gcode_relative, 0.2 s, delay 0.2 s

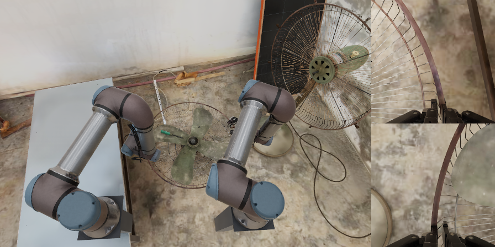R 557 -443 -84, -1 1 -100, -7 100 1, 10. L 495 216 -84, 1 -1 -100, 3 100 -1, 7. Camera -112 -28 1339, 49 -3 -87, -5 -100 0

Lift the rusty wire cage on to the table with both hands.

T1 G91 G1 X-0.4 Y1.3 Z11.5 A0.0 B0.0 C0.0 S0.0
T2 G91 G1 X-0.7 Y1.4 Z11.7 A0.0 B0.0 C0.0 S0.4
